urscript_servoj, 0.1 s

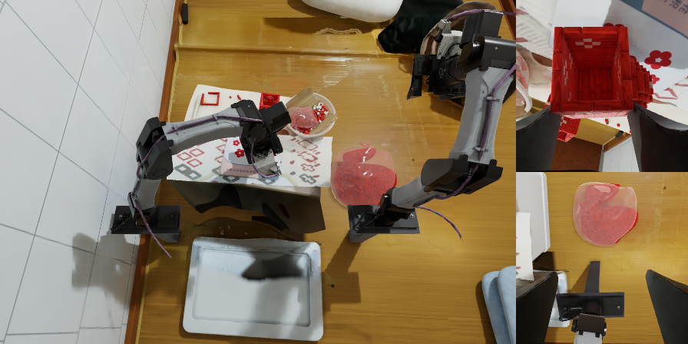R joints -12 85 110 -88 -6 -9, 271 -445 304, 46 1 -89, -1 -100 -2, 87. L joints -65 119 106 -66 -3 98, 232 13 114, 12 -15 -98, -29 94 -18, 63. Camera -240 6 991, 38 2 -92, 0 -100 -2
servoj([-0.2086, 1.4864, 1.9261, -1.5353, -0.1019, -0.1648]) # right
rq_move(0) # right
servoj([-1.1289, 2.0725, 1.8438, -1.1529, -0.0469, 1.7098]) # left
rq_move(71) # left

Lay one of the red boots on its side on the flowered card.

servoj([-1.2493, 2.1032, 1.8442, -1.1609, -0.2753, 1.7406]) # left
rq_move(124) # left
